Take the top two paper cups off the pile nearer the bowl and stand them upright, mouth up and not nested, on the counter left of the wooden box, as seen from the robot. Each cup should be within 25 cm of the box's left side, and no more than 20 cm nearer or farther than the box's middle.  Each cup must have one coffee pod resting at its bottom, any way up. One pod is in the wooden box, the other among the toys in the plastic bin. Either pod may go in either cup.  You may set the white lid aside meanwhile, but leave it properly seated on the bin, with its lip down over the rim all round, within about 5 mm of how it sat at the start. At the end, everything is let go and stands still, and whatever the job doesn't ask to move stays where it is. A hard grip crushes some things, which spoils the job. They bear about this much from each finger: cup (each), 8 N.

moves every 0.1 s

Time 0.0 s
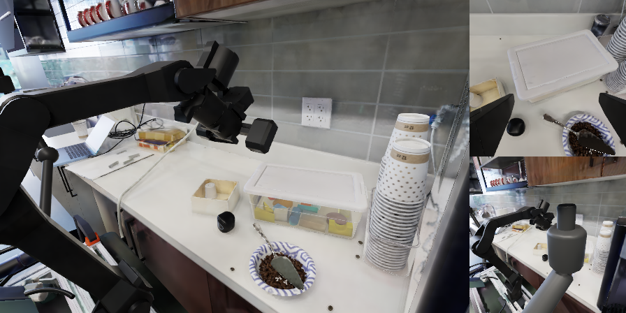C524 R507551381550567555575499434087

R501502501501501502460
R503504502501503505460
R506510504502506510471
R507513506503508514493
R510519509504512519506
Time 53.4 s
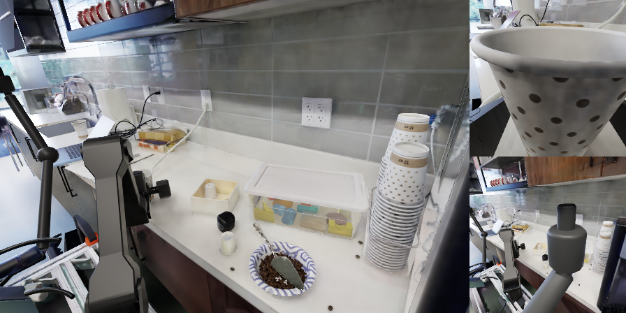C524 R409611447472518594596497529087

hold
hold
hold
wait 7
R501500497499500500500
R502499494
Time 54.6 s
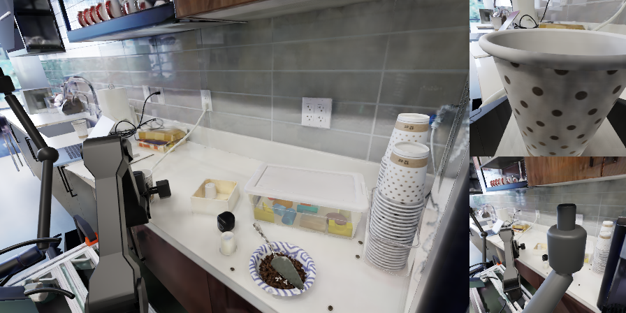C524 R409610446472519594596497529086

R504498488497500499500
R505498482496500498500
R508494475495500499500
R509491471493501499500
R510481470493501500500
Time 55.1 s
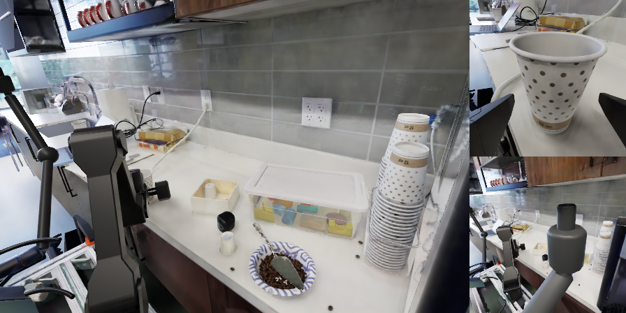C524 R412606435472527592595497530086

R510473471494502502500
R514467475495505506500
R519463479496508510500
R529465483497512515500
R538469486498515518500
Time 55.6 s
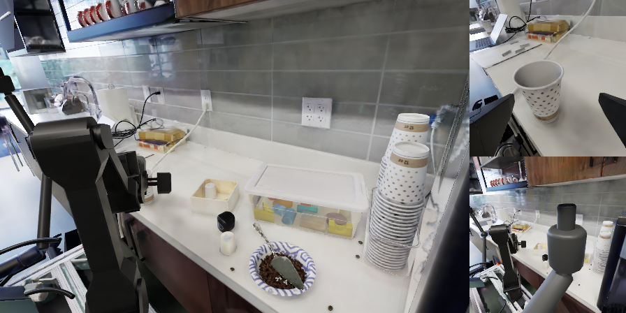C524 R422589424480530593597515516086

R548474490499519523500
R555479492500522526500
R558483493502523527500
R559483493504523527500
R559483493506522527500
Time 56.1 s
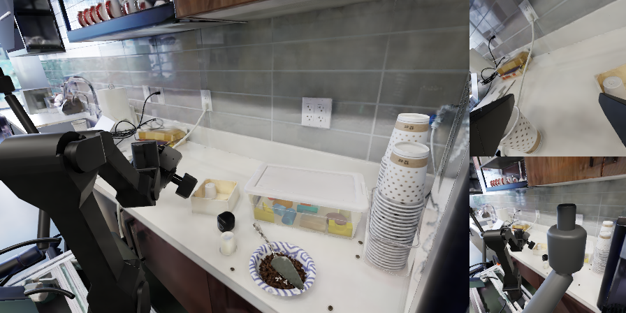C524 R449579420506523597581557482086

R559483493507521527500
R558483493509521526500
R558482493511521525500
R559481493512521525500
R560480493514520525500
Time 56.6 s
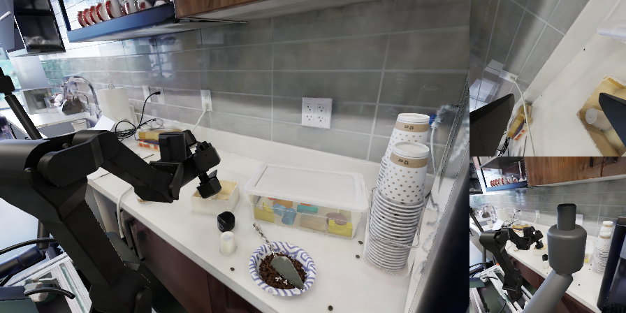C524 R479570416534514593538588472086

R559481492515519524500
R558482491516519523500
R556485487518519522500
R554487483520518522500
R551491476522517522500
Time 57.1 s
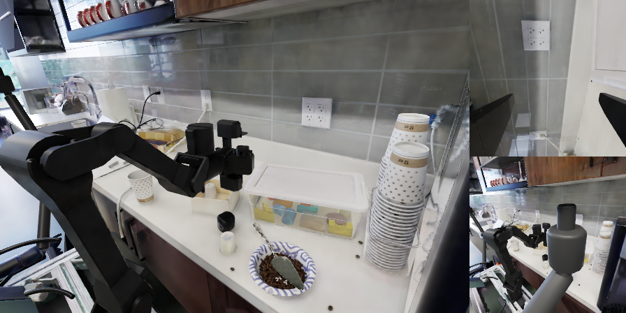C524 R507563410560506580494600497086

R549493472523517521500
R546496466525516520500
R544499462526515519500
R544500460527514517500
R543500461528513516500
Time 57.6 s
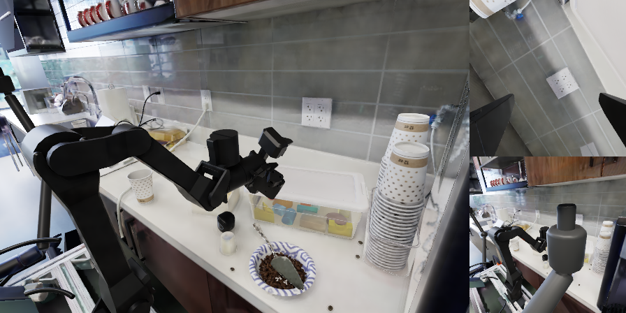C524 R530561392580497560469584545086

R543500460529513515500
R542499461530512513500
R543498460530512511500
R543498460531512510500
R542498461530511508500
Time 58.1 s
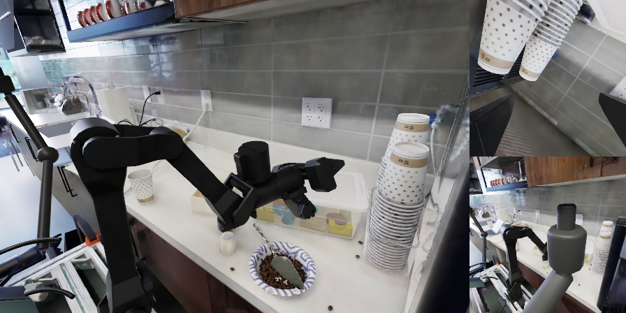C524 R551560371592489537471541586086

R540498462530510506500
R533498469525508504500
R528499474521506502500
R519499483514504501500
R512499488509503500500
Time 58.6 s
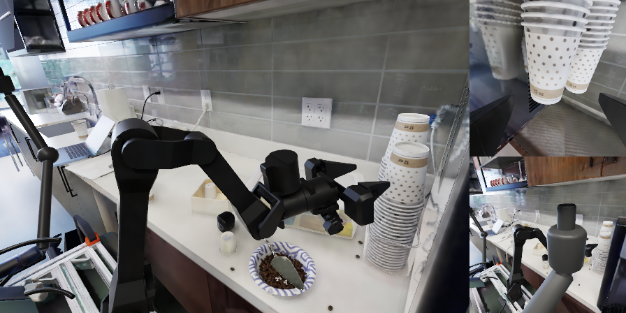C524 R565560358597483520481506598086

R505500496504501500500
R502501499
hold
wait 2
R504499500
R507499501
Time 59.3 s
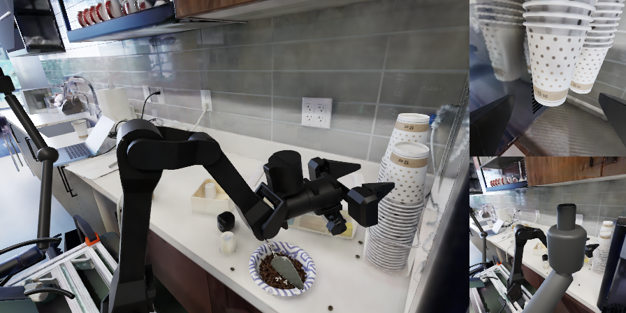C524 R567560357597483519482504598086

R515499504
R521498505
R527498506
R530498507
R529498507
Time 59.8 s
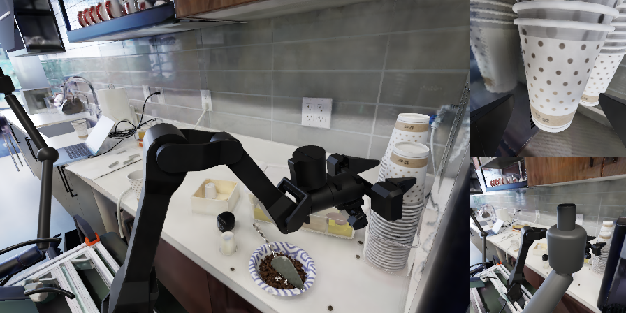C524 R579559360597483518482504598086

R527499506
R520500504
R515499503
R509499502
R506499502
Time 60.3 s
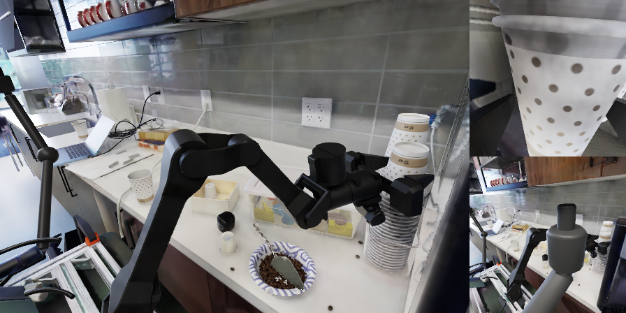C524 R587559361597483518482504598086

R502501501
hold
hold
hold
R500500500500500500483
R500500500500500500483
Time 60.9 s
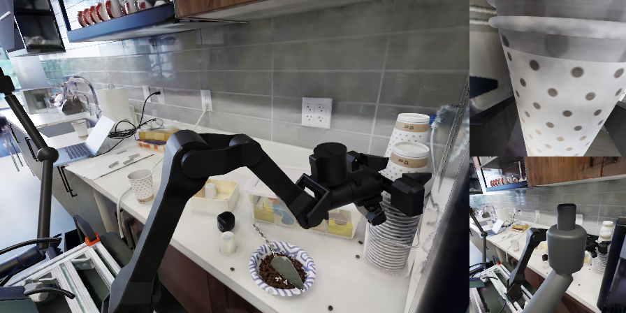C524 R588559361597483519482504598071

hold
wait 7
R500498500
R500497500
R500490500
R500484500
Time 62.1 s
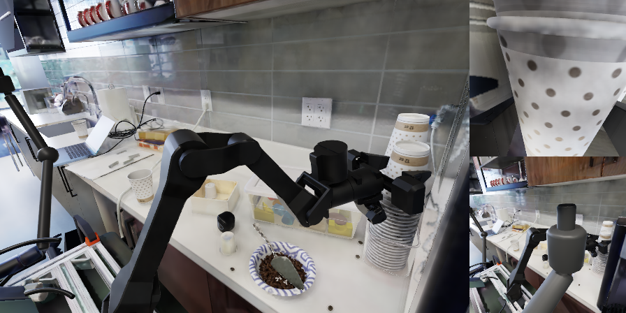C524 R588557361597484519482504598069

R499471500
R499464500
R499456500
R499452500
R499456500
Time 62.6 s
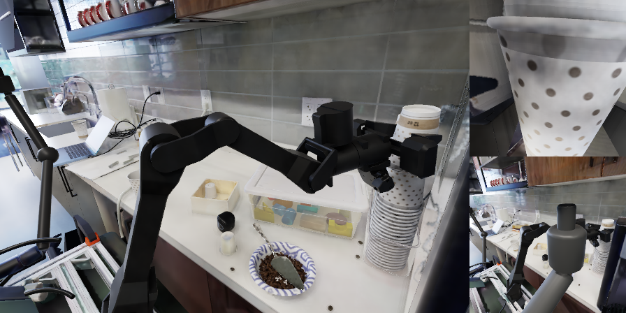C524 R588538361597483519482504598069

R499462500
R499475500
R499484500
R499492500
R500497500
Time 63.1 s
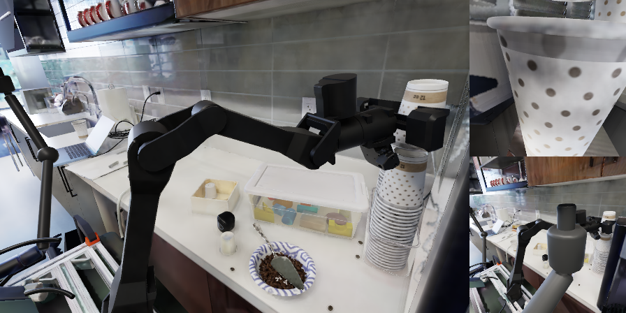C524 R588529361597483519482504598069

hold
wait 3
R495499503499498500500
R490499505498497500500
R479499513493494500500
R472500518490493500500
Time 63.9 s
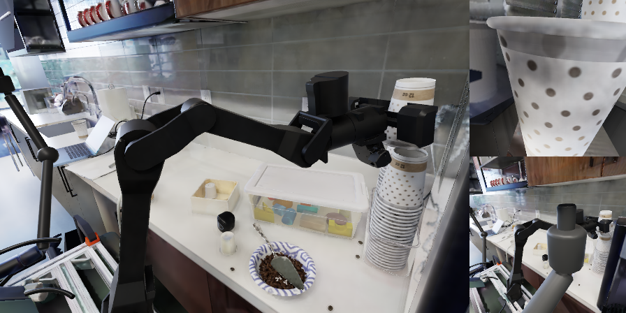C524 R582528365596484525476509597069

R462502527484490498500
R455505533480488497500
R451509539476488494500
R450511541475488492500
R450513541475488490500
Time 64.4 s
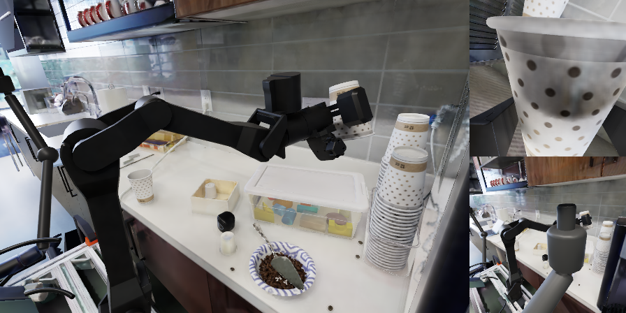C524 R559531383587491549460546579069

R451513541475488489500
R451514541475487488500
R450515541475487486500
R450515537476487484500
R450517534477487482500
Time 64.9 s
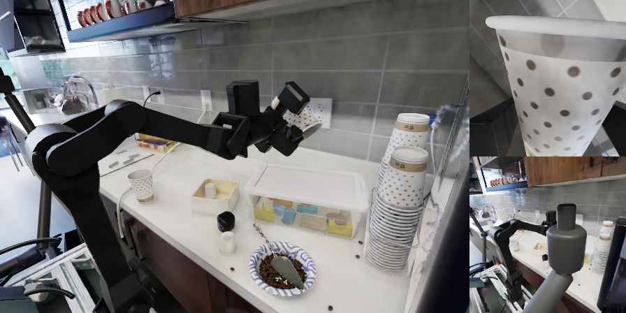C524 R534538404570498571461582541069

R450519527478487480500
R449521523478487479500
R449522518479487477500
R450523515480487475500
R449525513481487474500
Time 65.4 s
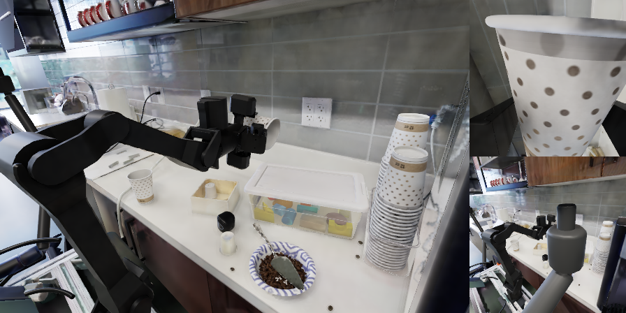C524 R508549414551504586492600500069

R449525512482487473500
R448525512484486472500
R449524512485486472500
R449524512486486471500
R449524512487486470500
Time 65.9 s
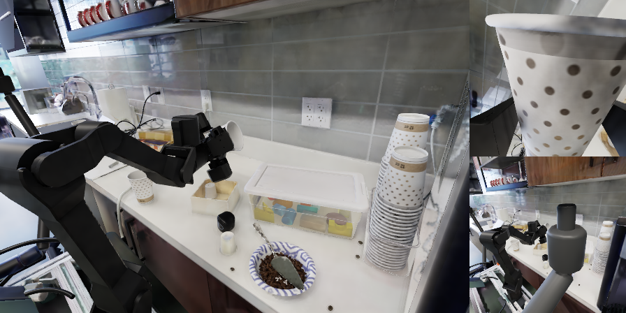C524 R482561420530508595543588479069

R449524511489485470500
R449524512490485470500
R449527511492485469500
R449527511493484469500
R449530509495484470500
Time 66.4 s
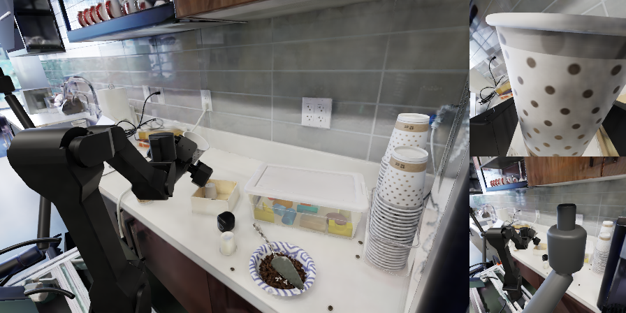C524 R456574426507513599586549487069

R450534507496484470500
R451538504498485471500
R454540503499485473500
R462541502500487478500
R468540502501489481500
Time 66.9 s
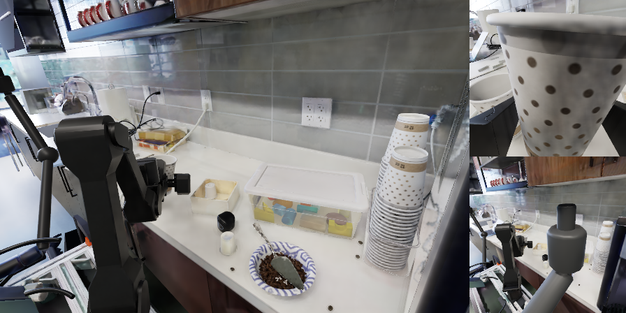C524 R434593428488518598599506511069

R478538501501493488500
R485534501500496492500
R494528501500498496500
R499523500
R501516500
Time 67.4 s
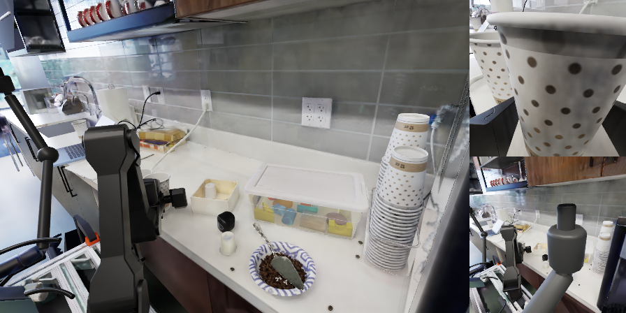C524 R430608428484519597599496517069

R499511500
R499506500
R500503500
hold
hold
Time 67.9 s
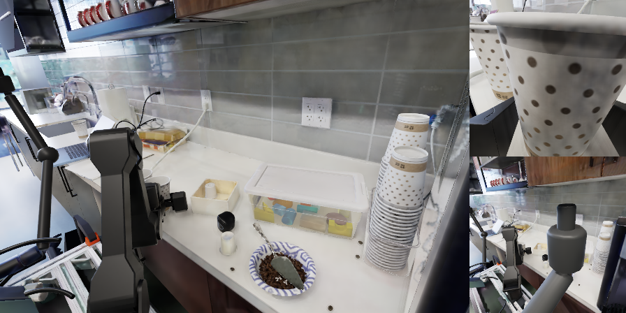C524 R429611428484519597598496517069

hold
hold
R500500501500500500516
R501500500500500500516
R500500500500500500507
hold
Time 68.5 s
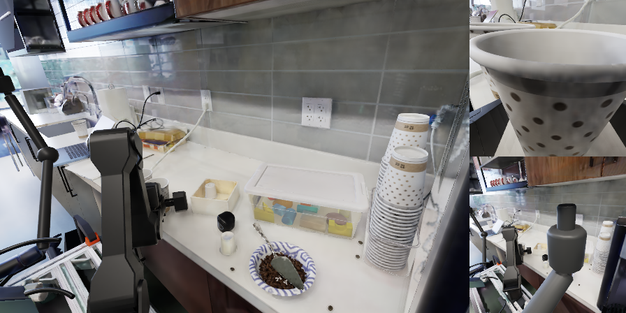C524 R429610428484518597598496517086

hold
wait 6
R501500497
R501499495499500500500
R502498488497500500500
R502497484496500500500
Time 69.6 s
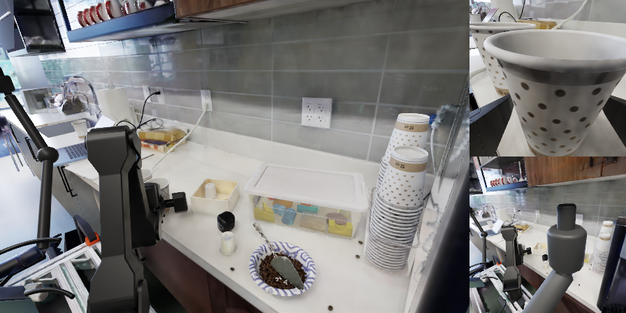C524 R430610425484521596598496517086

R504496477495500499500
R504492473495500500500
R505485470494501501500
R505477471494502502500
R508471479493503502500
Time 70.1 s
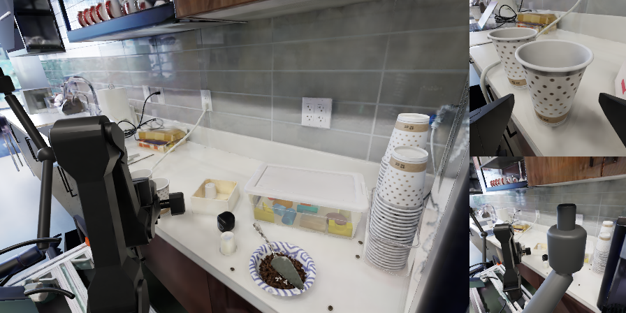C524 R432602412485530594599500516086

R510467485493504502500
R518468499489506501500
R524473509486507501500
R533481523481508499500
R537490530477507498500
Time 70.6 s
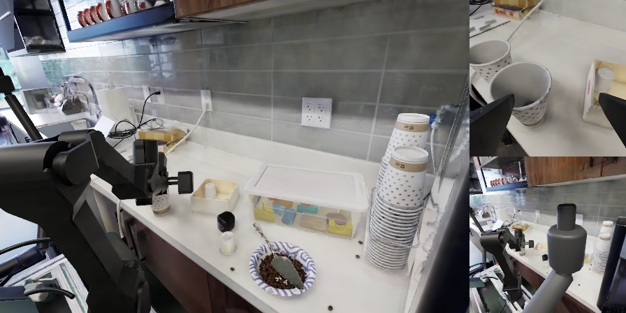C524 R444590415495553585600503503086

R540497535477502497460
R539505534477497497460
R537511531480489497473
R535514528482483496495
R533517524484477496506
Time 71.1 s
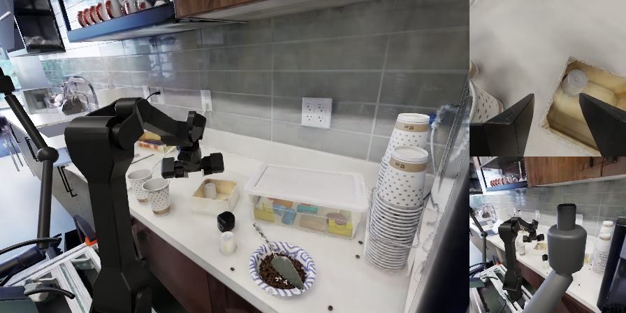C524 R463594430488580559598501518044

R530518521486475495500
R525516517489479496500
R519513514491482496500
R512508510494488497500
R508505506497492498500
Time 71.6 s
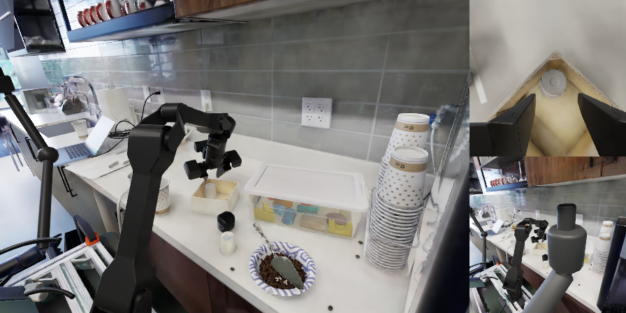C524 R474601437477589540588501547043

R504502502499497499500
hold
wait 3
R499503501500498499500
R497507502501496498500
R496511504502494497500
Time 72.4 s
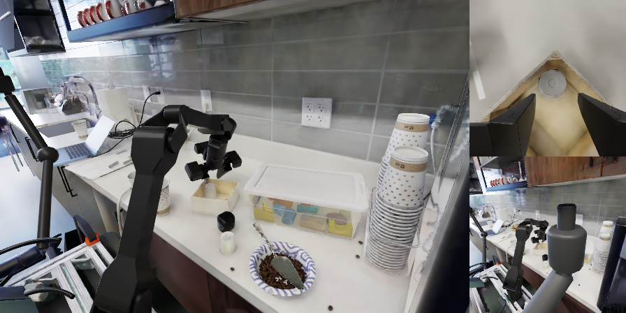C524 R474603438477589539586499552043

R495515505501493497500
R495514505501495498500
R496512505501497499500
R497510505
R497509505
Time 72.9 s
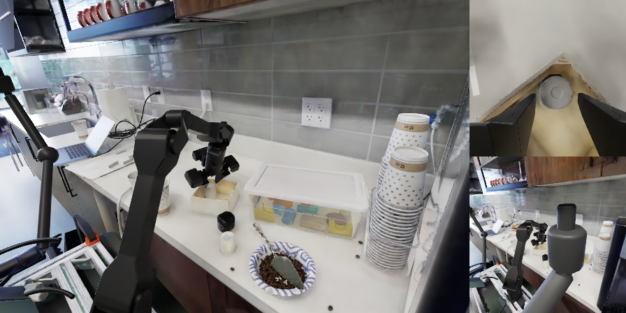C524 R472609440477589539582496557043

R498507504
R498505503
R500502501
hold
hold
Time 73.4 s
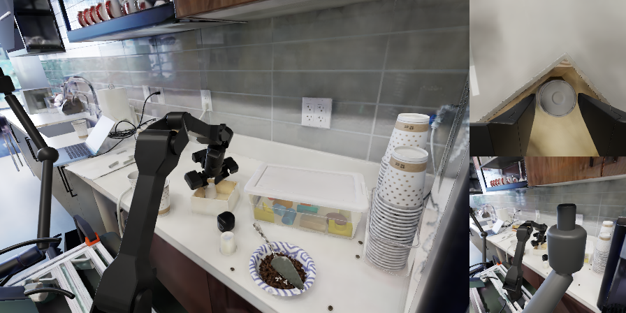C524 R471611441477589539582496557043

hold
R500500500500500500483
R500500500500500500483
R500500500500500500495
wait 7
R500498500
R501497499
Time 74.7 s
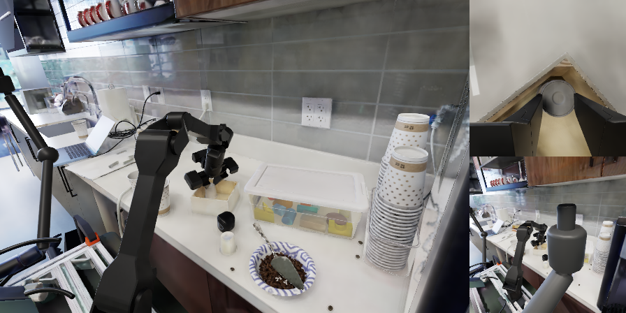C524 R471611441477589539582497557029

R502492498
R502487497
R503476495
R503469494
R499463495500501500500
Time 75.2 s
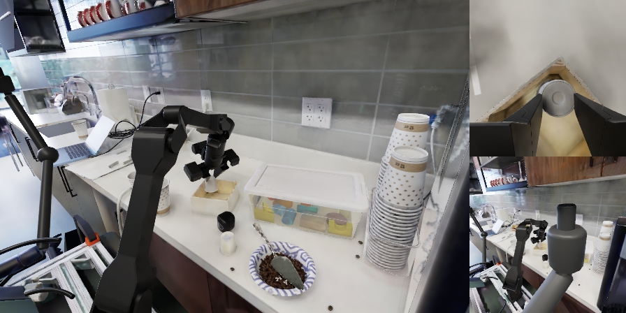C524 R472601439477589539582497557029

R494460497
R481463500499503501500
R473465503499506501500
R460473508499508501500
R451478511499509502500
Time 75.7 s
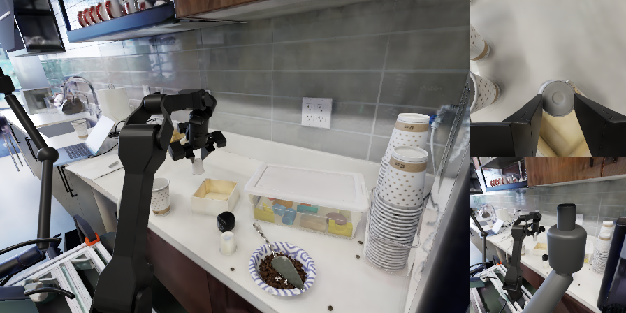C524 R459584441479590539587498550029

R444484511498509502500
R442487510498509502500
R442492506499509502500
R440496503500509502500
R442499500500508501500
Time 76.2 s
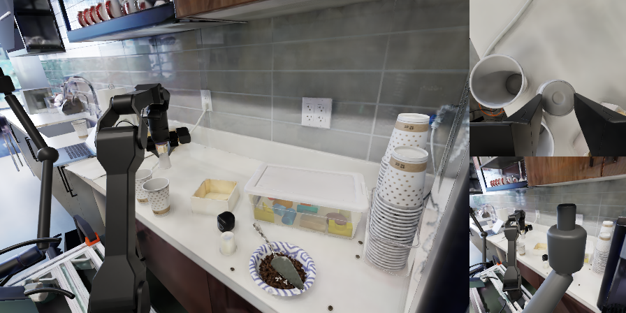C524 R430580445483590540593501536029

R443500497500507501500
R454502497500505501500
R462502497500504500500
R476502498500503500500
R484501499
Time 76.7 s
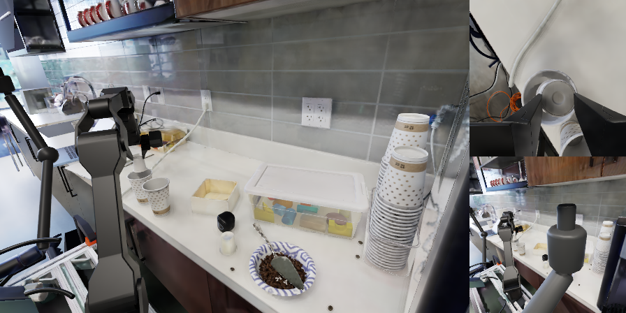C524 R410581443487590541596501529029

R494500500
hold
hold
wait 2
R500503500
R499504500499501500500
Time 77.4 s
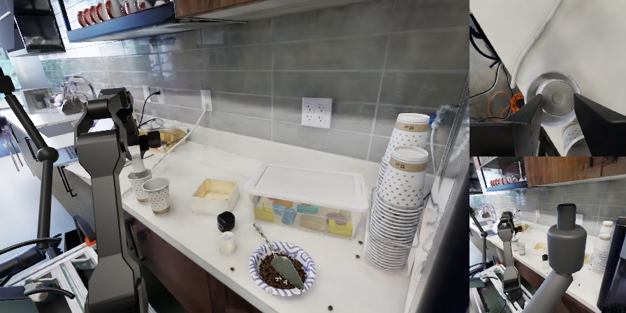C524 R409581444486590541596501529029

R499512501497500499500
R498515502497500499500
R499522502496500499500
R499525502496500499500
R498527502495500498500
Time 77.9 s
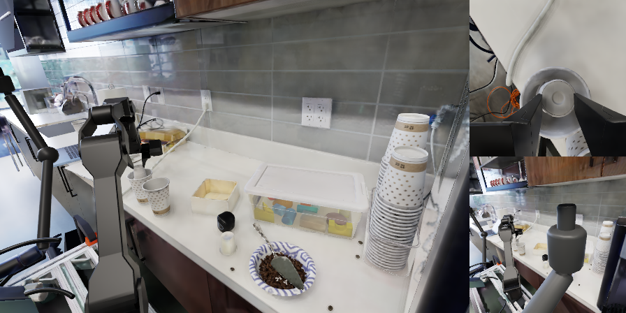C524 R409591444488593535596502528029

R499527503495500498500
R499524503495500499500
R500521502496500499500
R500516501497500499500
R500512500497500499500
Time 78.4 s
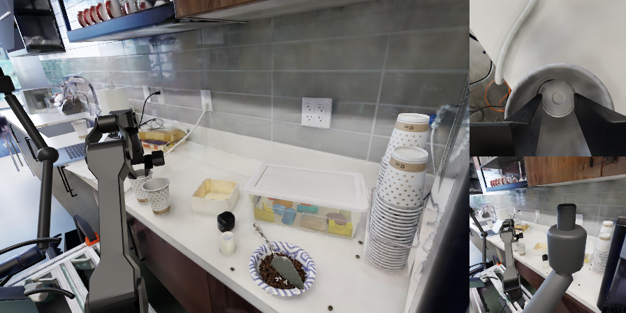C524 R408601445490595528596501528029

R500507500
R500505500
R500503500
hold
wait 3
R500500500499500500510
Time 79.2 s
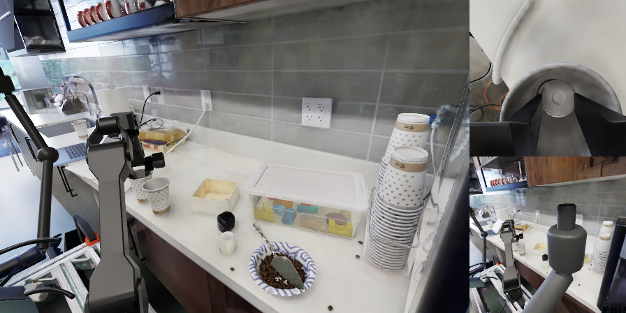C524 R408603445491596527596501528031

R500500500499500500510
R500500500500500500505
hold
hold
hold
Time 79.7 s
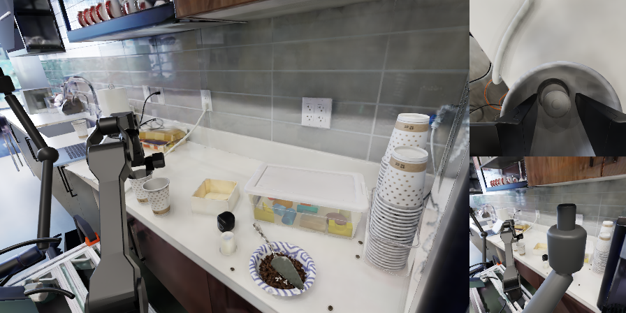C524 R408603445491596527596501528038

hold
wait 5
R500498500
R500495500501500500500
R500489499503500501500
R501484498504500501500
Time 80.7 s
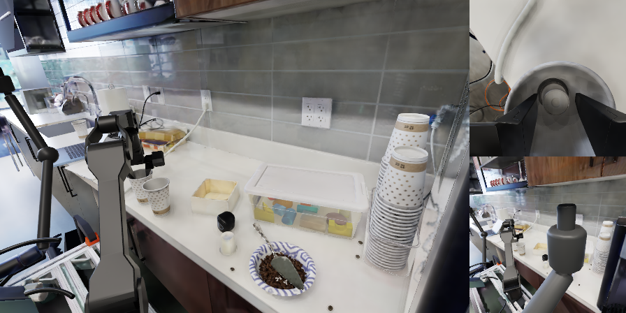C524 R409600445490595529596501528038

R504475496505500501500
R507471493505501501500
R517474488504504501519
R526477484503506501519
R537486479501509501508
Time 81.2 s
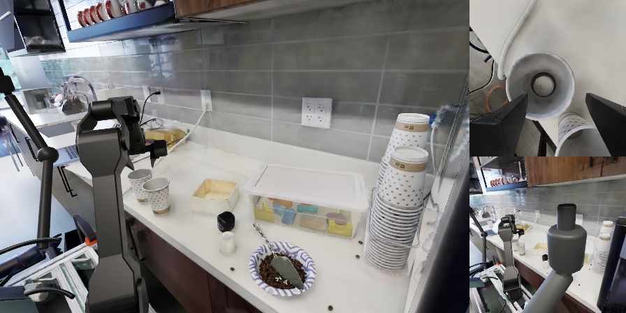C524 R416588439490593536597502522058

R545492475500511500500
R552497471498512499500
R555500470497513499500
R557501470497514500500
R557502470497514500500
